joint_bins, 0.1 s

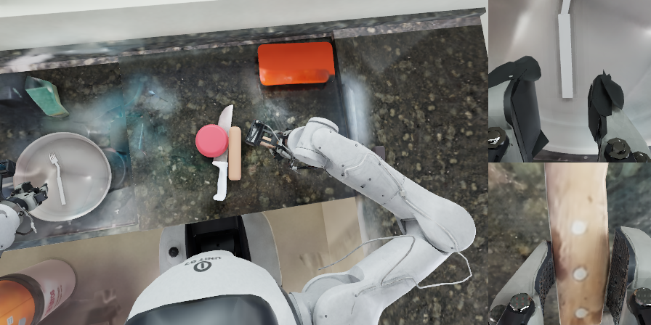R joints 5 -22 -9 -115 -9 -10 68, 375 -242 96, 13 20 -97, 85 -52 0, 32. L joints 29 10 -12 -117 -5 18 -40, 339 465 92, 39 2 -92, 6 -100 0, 25. Camera 292 -49 972, 5 -10 -99, -14 -99 9

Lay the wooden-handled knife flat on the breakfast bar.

128 143 128 129 129 123 127 0 128 123 125 125 135 124 121 78
